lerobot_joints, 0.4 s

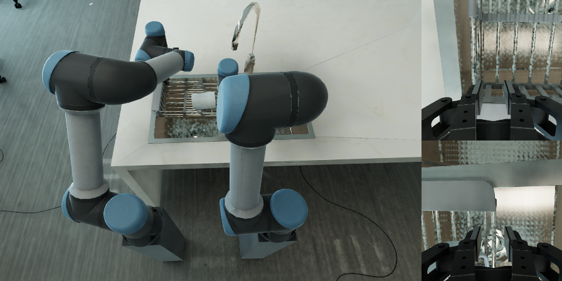R joints -177 -71 120 -147 -91 96, 515 -89 33, 12 0 -99, -99 4 -12, 26. L joints -196 -54 87 -124 -90 74, 689 193 43, 0 0 -100, -100 0 0, 24. Camera -192 -20 989, 49 0 -87, -3 -100 -2
{"right_j1.pos": -176.5, "right_j2.pos": -70.6, "right_j3.pos": 120.3, "right_j4.pos": -146.5, "right_j5.pos": -90.8, "right_j6.pos": 95.7, "right_grip.pos": 31, "left_j1.pos": -196.1, "left_j2.pos": -53.7, "left_j3.pos": 87.4, "left_j4.pos": -123.7, "left_j5.pos": -89.9, "left_j6.pos": 73.8, "left_grip.pos": 29}

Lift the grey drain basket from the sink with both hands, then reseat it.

{"right_j1.pos": -176.4, "right_j2.pos": -66.9, "right_j3.pos": 121.1, "right_j4.pos": -150.9, "right_j5.pos": -90.8, "right_j6.pos": 95.9, "right_grip.pos": 31, "left_j1.pos": -196.1, "left_j2.pos": -53.5, "left_j3.pos": 88.0, "left_j4.pos": -124.5, "left_j5.pos": -89.9, "left_j6.pos": 73.9, "left_grip.pos": 29}
